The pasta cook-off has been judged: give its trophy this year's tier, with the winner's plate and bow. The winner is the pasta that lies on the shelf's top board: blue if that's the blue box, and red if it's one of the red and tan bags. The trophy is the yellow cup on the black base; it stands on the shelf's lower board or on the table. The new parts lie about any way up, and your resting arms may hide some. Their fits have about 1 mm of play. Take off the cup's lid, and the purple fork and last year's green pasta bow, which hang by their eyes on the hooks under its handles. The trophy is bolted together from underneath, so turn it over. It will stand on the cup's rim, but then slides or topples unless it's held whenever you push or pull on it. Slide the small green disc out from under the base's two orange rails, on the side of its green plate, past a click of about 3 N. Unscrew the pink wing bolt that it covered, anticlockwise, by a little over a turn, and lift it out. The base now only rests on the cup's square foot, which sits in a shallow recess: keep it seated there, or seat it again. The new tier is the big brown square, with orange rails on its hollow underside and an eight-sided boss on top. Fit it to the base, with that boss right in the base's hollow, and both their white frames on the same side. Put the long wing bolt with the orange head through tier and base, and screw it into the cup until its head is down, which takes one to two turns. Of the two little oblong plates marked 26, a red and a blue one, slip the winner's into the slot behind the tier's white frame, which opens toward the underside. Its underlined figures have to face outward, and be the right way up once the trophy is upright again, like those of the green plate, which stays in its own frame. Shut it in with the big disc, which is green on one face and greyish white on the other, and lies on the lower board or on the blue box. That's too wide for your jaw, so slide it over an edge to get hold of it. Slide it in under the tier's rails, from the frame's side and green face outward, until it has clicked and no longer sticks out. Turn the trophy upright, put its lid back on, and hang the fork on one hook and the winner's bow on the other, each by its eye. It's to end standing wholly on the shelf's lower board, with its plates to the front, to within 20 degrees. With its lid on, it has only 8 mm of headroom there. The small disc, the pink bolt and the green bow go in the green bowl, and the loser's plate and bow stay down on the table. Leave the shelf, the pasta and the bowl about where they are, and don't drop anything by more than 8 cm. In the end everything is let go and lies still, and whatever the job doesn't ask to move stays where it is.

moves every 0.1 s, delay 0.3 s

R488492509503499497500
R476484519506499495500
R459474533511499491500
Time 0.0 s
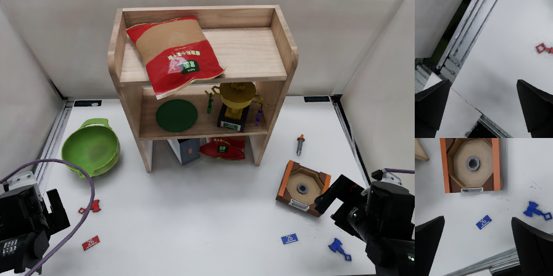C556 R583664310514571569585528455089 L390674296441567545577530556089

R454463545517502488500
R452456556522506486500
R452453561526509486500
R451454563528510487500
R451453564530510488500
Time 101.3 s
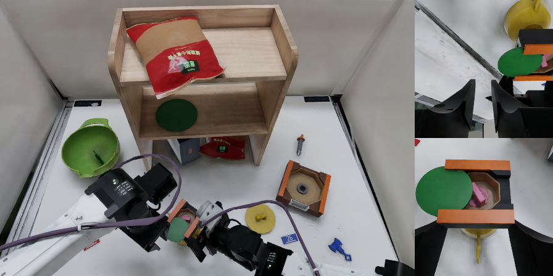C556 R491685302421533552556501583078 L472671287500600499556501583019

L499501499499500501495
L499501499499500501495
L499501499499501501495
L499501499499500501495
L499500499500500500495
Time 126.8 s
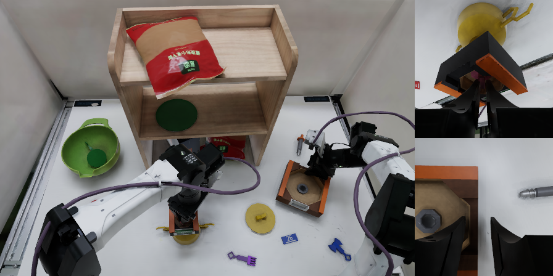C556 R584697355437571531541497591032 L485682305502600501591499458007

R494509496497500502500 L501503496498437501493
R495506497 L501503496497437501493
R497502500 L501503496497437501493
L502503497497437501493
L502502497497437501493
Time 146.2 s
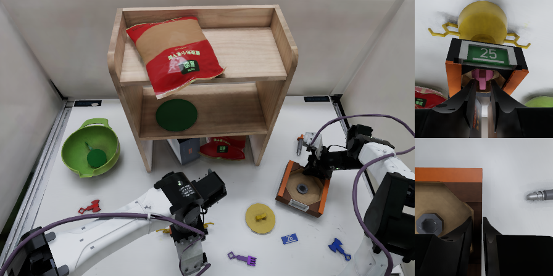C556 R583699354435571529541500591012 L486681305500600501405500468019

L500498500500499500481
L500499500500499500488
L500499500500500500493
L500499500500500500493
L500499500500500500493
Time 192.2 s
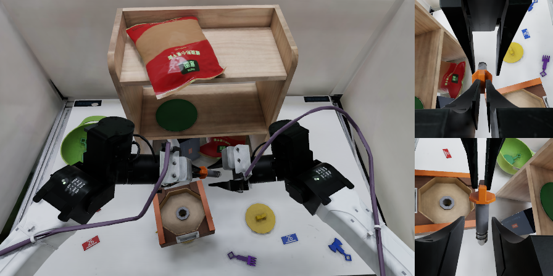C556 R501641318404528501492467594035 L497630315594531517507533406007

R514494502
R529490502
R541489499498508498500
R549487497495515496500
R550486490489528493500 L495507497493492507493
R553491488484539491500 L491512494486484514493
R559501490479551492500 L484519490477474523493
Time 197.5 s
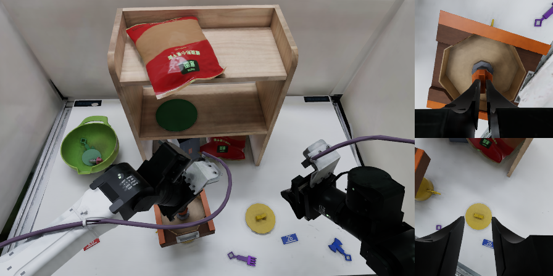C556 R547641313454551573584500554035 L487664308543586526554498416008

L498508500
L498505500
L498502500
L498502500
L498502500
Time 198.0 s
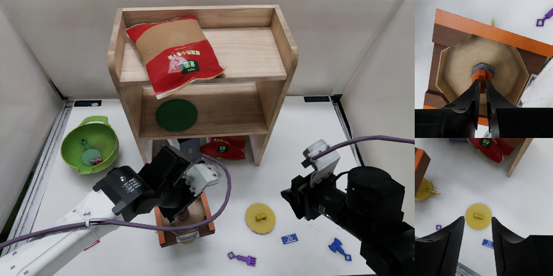C556 R547641313454551573584500554035 L487667308543586526554498416008

L498502500
L498501500
hold
hold
hold
hold
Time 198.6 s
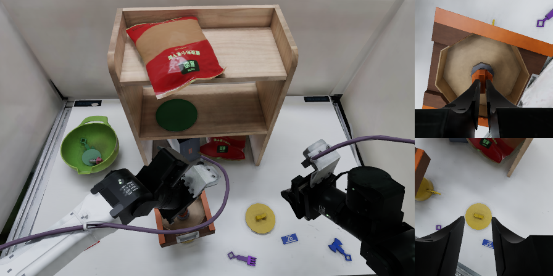C556 R547641313454551573584500554035 L486667308544585527554499416008

L499501501500500500533
L500501500500500500533
L500501500499500500529
L499501498
L498501498
L499501497
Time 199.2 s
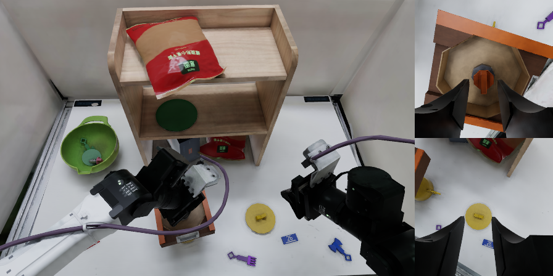C556 R547641313454551573584500554035 L487667308545585528554499416040

L499501497
L499495497
L499488497
L499477498
L502466500
L501462500495501508500
L499464498489501518500
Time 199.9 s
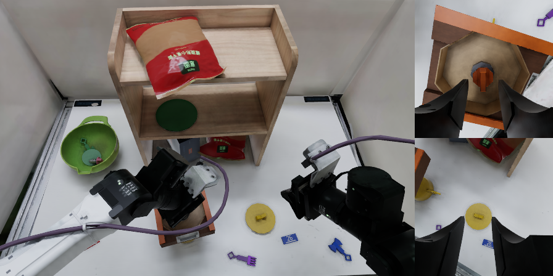C556 R547641313454551573584500554035 L486666307544586527555499416040

L495487496481501532500
L487511491475501542500
L479534484475501542500
L473539482478500538500
L474524483486500526500
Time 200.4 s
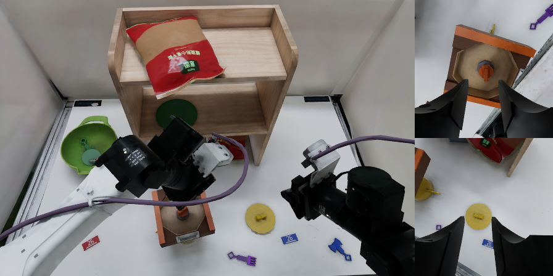C556 R547641313454551573584500554035 L491652312532593520554500416040

L481505488493500514500
L488498493497500508500
L492497495498500506500
L494498497498500505500
L495498497498500504500
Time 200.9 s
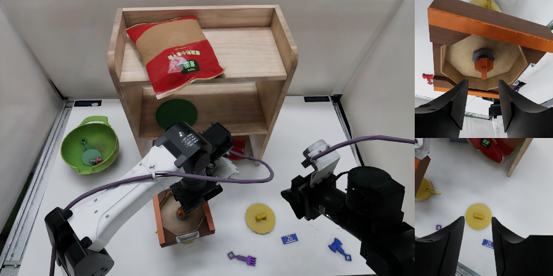C556 R547641313454551573584500554035 L487663308504600501553499415040

L496498497498500503500
L498498498
L498498499
L498499498
L498500498
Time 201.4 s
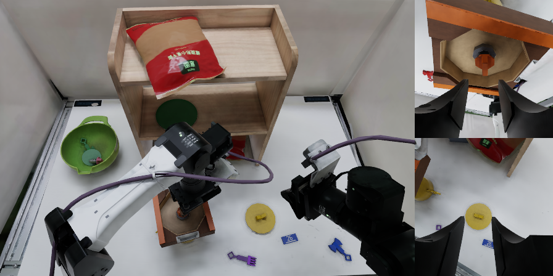C556 R547641313454551573584500554035 L486663308502600501553500415040

L498500498498500503500
L498500498498500503500
L497499498
L497499497
L497498497
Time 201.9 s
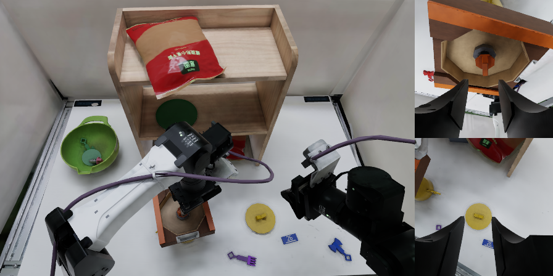C556 R547641313454551573584500554035 L486663308502600502553500415040

L497498497
L497504496499500501500
L497509496
L497510495
L498512497
L501509500
L503507503503499497500
L505507505504499495500
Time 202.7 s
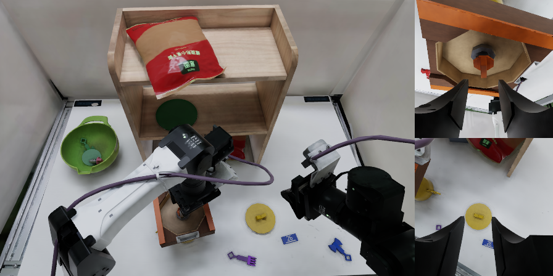C556 R547641313454551573584500554035 L485665307498600498553499415040

L507507507505499494500
L508508508506500493500
L510505509507500492500
L511502510507500492500
L512500511508500492500
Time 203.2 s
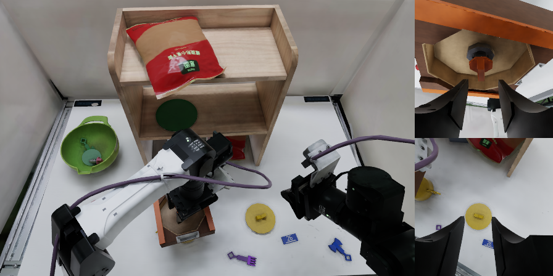C556 R547641313454551573584500554036 L482669304494600494554498416040

L512500510507500492500
L512500510507500492500
L511500510507500492500
L511500510506500493500
L510500509505500494500
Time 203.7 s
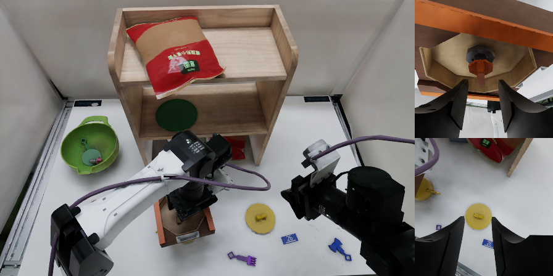C556 R547641313454551573584500554036 L483669305495600495554499416040

L509501508504500495500
L506502506502500497500
L503502503
hold
hold
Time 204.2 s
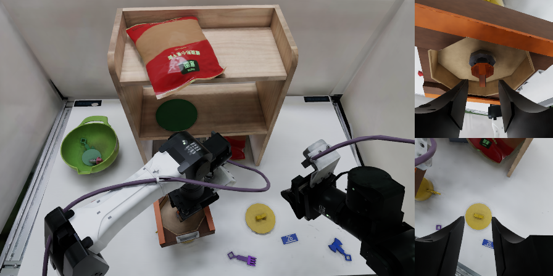C556 R547641313454551573584500554036 L485669307500600500554500416040

hold
L498500499
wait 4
L499500499500500501460
L499500499500500501460
L500500499500500500473
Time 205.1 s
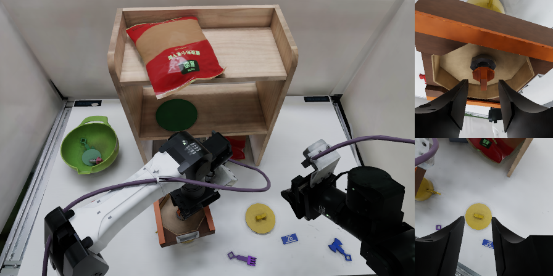C556 R547641313454551573584500554036 L485669307501600501554500416040

L500500500500500500493
L500500500500500500493
L500500500500500500493
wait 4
L500502500
L500503500
L500503500500509500493
L500503500500518501493
L501504500500534501493
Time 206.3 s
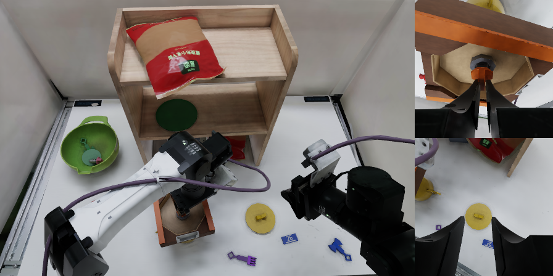C556 R547641313454551573584500554036 L485669307501600501554500416007

L501504500500548501493
L501504500501558502493
L501504501501563502493
L502504502501566502493
L502504502501567502493
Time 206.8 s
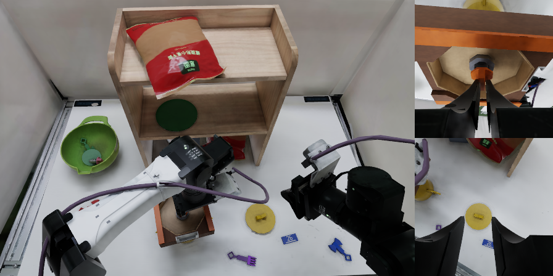C556 R547641313454551573584500554036 L485669306501600501522501402007

L502504503500567502493
L502503503501567502493
L502503503500568502493
L503503502501568502493
L503503502501560501493
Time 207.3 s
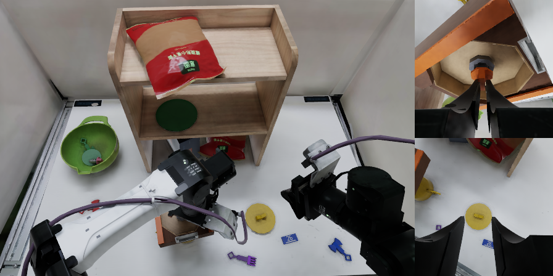C556 R547641313454551573584500554036 L485670306501600502449502414007

L504503502501551501493
L504503502500534501493
L504503502500521501493
L504502502500512500493
L503502502500507500493
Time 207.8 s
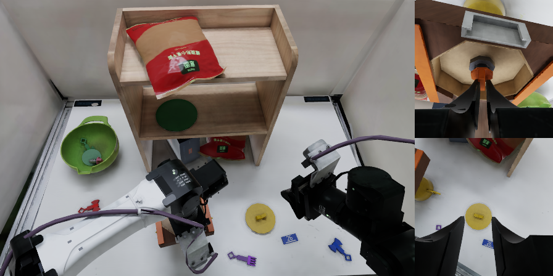C556 R547641313454551573584500554036 L485670306501600502407502463008

L503502502499504500493
L503502502
L503502501
L503502502
L503502502
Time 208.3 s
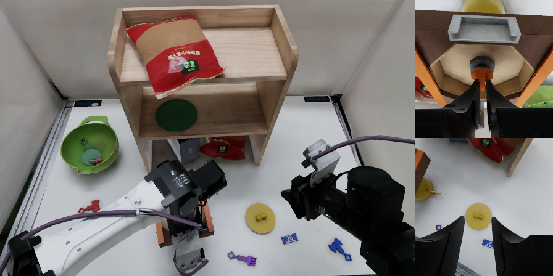C556 R547641313454551573584500554036 L485670306500600502404501471008

L503502501
L502502501
L502502501
L502502501
L502502501
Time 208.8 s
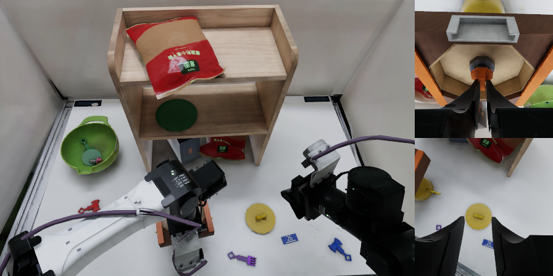C556 R547641313454551573584500554036 L485670306500600502404501472008

L502502501
L502502500
L502502500
L502502500
L502502500
L502502500
L502502500500500499540
L502502500500500499540
L501501500500500499540
L496497498501500501510
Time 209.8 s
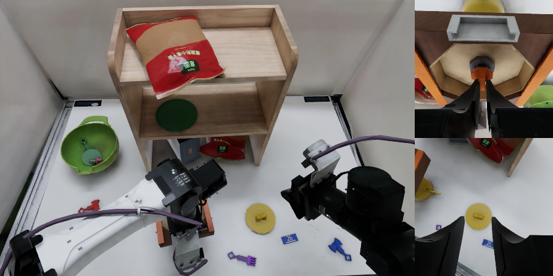C556 R547641313454551573584500554036 L486670306500600501404501472011

L494498496500500501506
L493498496
L493498496
L494498497
L495498497
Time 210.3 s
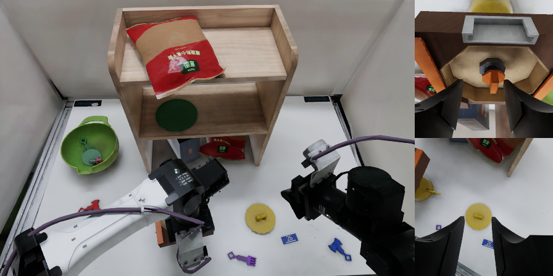C556 R547641313454551573584500554036 L488671307503600502404503472053

L496497498
L497496499
L498495500
L499496500
L500496501501487500500
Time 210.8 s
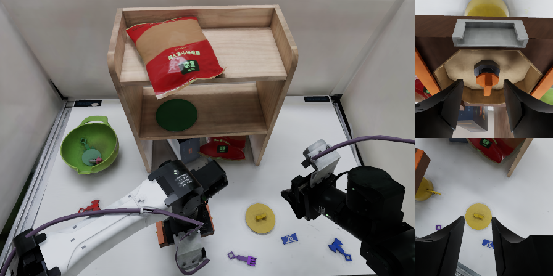C556 R547641313454551573584500554036 L487672306501600501404501472053

L500495502500474500500
L501495503500450499500
L504496505500431499500
L504501505499416499500
L503504503498409500500
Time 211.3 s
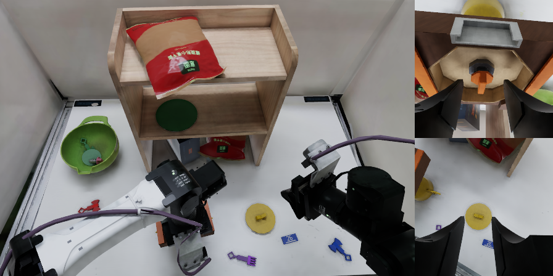C556 R547641313454551573584500554036 L485669306501600501410502457053

L500504502498405500500
L500502502499403499500
L500501502499402499500
L502501502499402499500
L504502502499402499500
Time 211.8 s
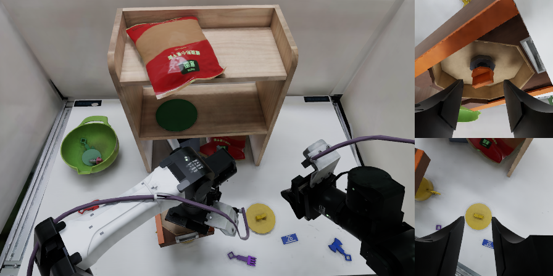C556 R547641313454551573584500554036 L485669307501600501476501403053

L506503502499402499500
L507503502500402499500
L508503502500402499500
L507503502500415499500
L507501503501428499500
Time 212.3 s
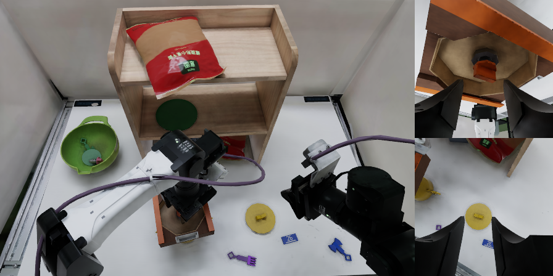C556 R547641313454551573584500554036 L483669306501600500584499446053

L508499506503452498500
L508499507503471498500
L507501507503484498500
L506502507503491498500
L505502507503494498500
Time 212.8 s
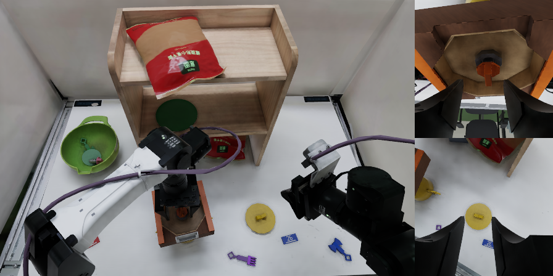C556 R547641313454551573584500554036 L483669304499600498598501520053

L504501507503496498500
L503500506503498498500
L502500505
L501500503
hold
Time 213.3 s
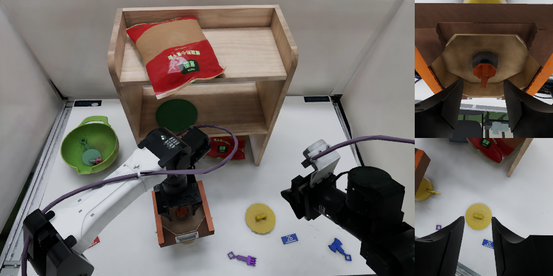C556 R547641313454551573584500554036 L485670305500600499596500528053

hold
L499500500500501501460
L499500499500501501460
L499500499500501501460
L499500499500501501484
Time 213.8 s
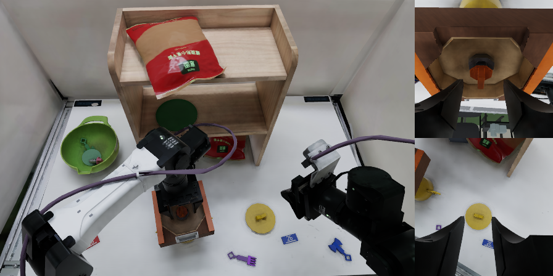C556 R547641313454551573584500554036 L485670306502600501596498528044

L499500499500501501490
L499500500500500501493
L499500500500500501493
L500500500500500501493
hold
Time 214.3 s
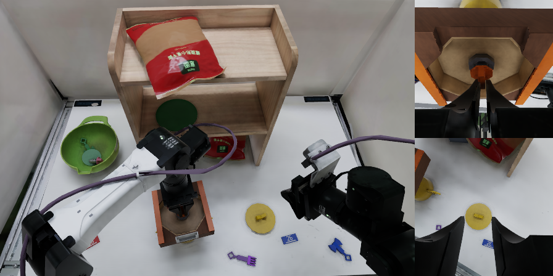C556 R547641313454551573584500554036 L485670306502600501596498528007

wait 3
L500502500
L500503501
L500503501500510500493
L500503501500520500493
L501503501500539501493
L502503502501555501493
L503504503501566501493
L502504503501572501493
L502504503500574501493
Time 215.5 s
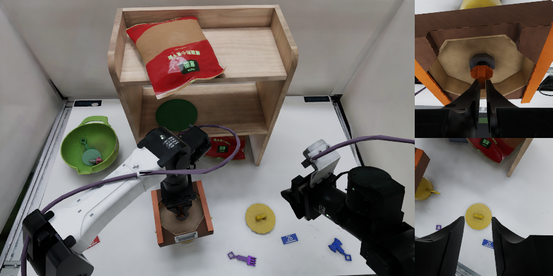C556 R547641313454551573584500554036 L484670306501600501600499504008

L503504503500575501493
L504504503500576501493
L504504503500576501493
L505504503500576501493
L505504502499576501493
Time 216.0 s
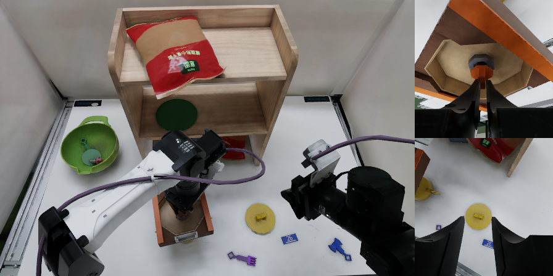C556 R547641313454551573584500554036 L484670306500600502571501429008

L504505501499577501493
L503504500499577500493
L503504500499577499493
L504504500499577500493
L505504500500577500493
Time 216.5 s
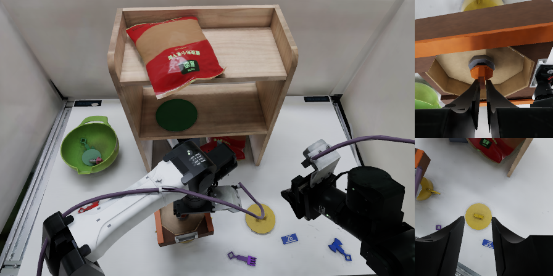C556 R547641313454551573584499554036 L485670307499600502491502400008

L505504499500577500493
L505504499500567499493
L506504499499557499493
L506504499499538499493
L506503499499524499493
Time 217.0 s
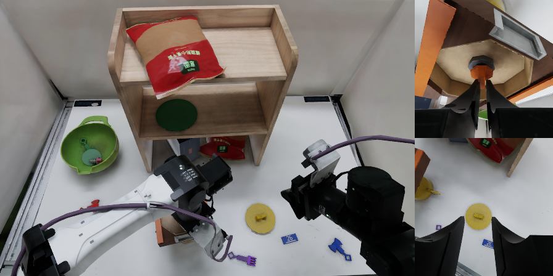C556 R547641313454551573584499554036 L484670307500600503419501442008

L505503497499513499493
L504503497498508498493
L503503497498505498493
L503503497498503498493
L503503496498502498493
